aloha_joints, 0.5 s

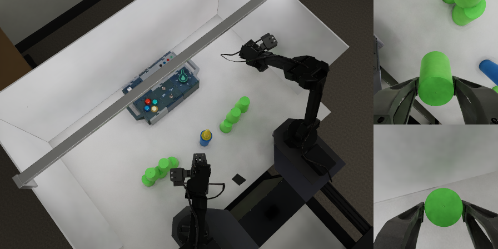R joints -4 24 18 -45 66 127, 370 -447 129, -16 -62 -77, -97 25 0, 50. L joints -48 -20 51 0 60 -100, 142 143 172, -1 0 -100, 80 -60 -1, 50. Camera 120 227 1275, 19 -16 -97, -64 -77 0
[-0.829, -0.351, 0.885, 0.001, 1.043, -1.752, 0.71, -0.066, 0.411, 0.306, -0.778, 1.146, 2.219, 0.72]

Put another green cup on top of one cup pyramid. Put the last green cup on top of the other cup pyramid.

[-0.821, -0.349, 0.864, 0.002, 1.045, -1.754, 0.11, -0.057, 0.396, 0.304, -0.778, 1.150, 2.211, 0.13]
